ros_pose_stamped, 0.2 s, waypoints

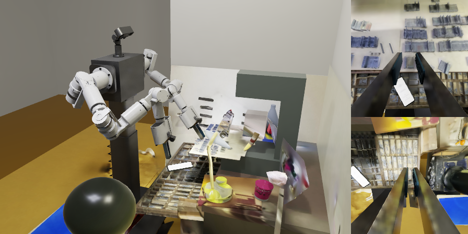R 444 -348 42, 21 -1 -98, -1 -100 0, 8. L 526 -10 20, 58 0 -81, 0 -100 0, 25. Camera 939 -1617 742, -32 88 -34, 94 34 0
right_pose: {position: {x: 0.4442, y: -0.3483, z: 0.0420}, orientation: {x: 0.994, y: -0.004, z: 0.105, w: 0.003}}
right_gripper: {position: 0.0078}
left_pose: {position: {x: 0.5256, y: -0.0099, z: 0.0198}, orientation: {x: 0.952, y: -0.002, z: 0.305, w: 0.002}}
left_gripper: {position: 0.0245}

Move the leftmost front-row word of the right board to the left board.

right_pose: {position: {x: 0.4444, y: -0.3456, z: 0.0433}, orientation: {x: 0.994, y: -0.003, z: 0.105, w: 0.001}}
right_gripper: {position: 0.0061}
left_pose: {position: {x: 0.5263, y: -0.0093, z: 0.0178}, orientation: {x: 0.952, y: -0.003, z: 0.305, w: 0.000}}
